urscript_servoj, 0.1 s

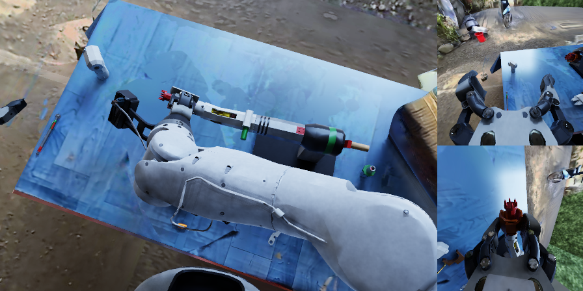R joints 21 -98 -30 -80 -18 27 53, 530 120 177, 74 15 -65, 66 -28 69, 44. L joints -4 17 15 -114 8 -6 5, 458 443 280, 94 -24 -24, -25 -97 -1, 119. Camera 232 -15 857, 30 5 -95, 17 -98 0
servoj([0.3742, -1.7032, -0.5255, -1.3880, -0.3160, 0.4660, 0.9312]) # right
rq_move(161) # right
servoj([-0.0629, 0.2920, 0.2635, -1.9944, 0.1483, -0.1067, 0.0930]) # left
rq_move(2) # left

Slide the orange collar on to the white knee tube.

servoj([0.3749, -1.6960, -0.5297, -1.3954, -0.3183, 0.4676, 0.9271]) # right
rq_move(255) # right
rq_move(0) # left
